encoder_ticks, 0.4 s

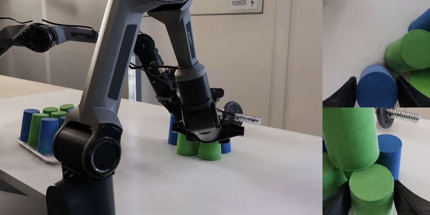R joints -2 116 -38 -40 -52 14, 429 -214 60, 78 45 -43, 50 -87 0, 49. L joints -41 141 -129 1 54 -7, 470 -76 78, 37 -24 -89, -56 -83 0, 46. Camera -298 -728 321, 71 67 -21, 68 -73 0
2022,3372,1611,1593,1457,2213,49,1583,3656,575,2055,2663,1973,46

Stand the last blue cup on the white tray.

2022,3372,1611,1593,1457,2213,45,1576,3551,624,2056,2726,1973,40
